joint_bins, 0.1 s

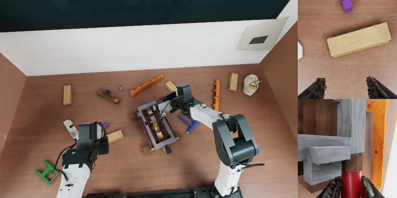R joints 15 116 68 3 -25 -94, 472 -55 84, 52 56 -64, 65 23 72, 19. L joints 0 63 43 -47 -4 -3, 245 257 137, 40 6 -92, 5 -100 -4, 45. Camera 57 43 865, 48 -3 -88, -7 -100 -1

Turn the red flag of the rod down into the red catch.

127 130 115 159 127 129 36 158 133 131 123 139 165 128
